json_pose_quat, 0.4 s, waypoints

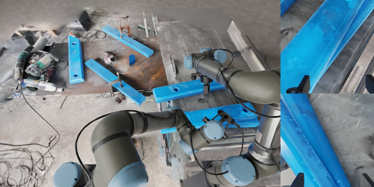R 446 -392 89, -68 -7 -73, 67 -44 -59, 88. L 235 -377 123, 35 -45 -82, -79 -62 0, 87. Camera -103 47 995, 56 0 -83, -3 -100 -1
{"right": {"position": [0.446, -0.392, 0.089], "rotation": [0.166, -0.783, -0.500, 0.329], "gripper": 0.088}, "left": {"position": [0.235, -0.377, 0.123], "rotation": [0.132, 0.858, -0.416, 0.271], "gripper": 0.087}}

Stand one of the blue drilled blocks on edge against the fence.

{"right": {"position": [0.423, -0.370, 0.106], "rotation": [0.315, -0.611, -0.588, 0.427]}}
